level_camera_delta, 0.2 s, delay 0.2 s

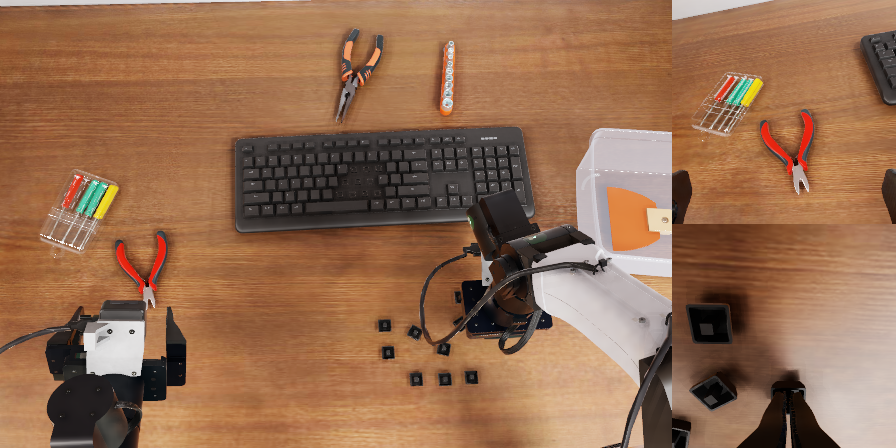R 213 876 201, 1 100 -3, 100 -1 6, 4. L -234 763 179, -12 43 90, 98 18 4, 94. Camera 897, 1 93 36, 100 -1 0

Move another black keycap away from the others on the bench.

R503499502502501501497 L500500500500500500501
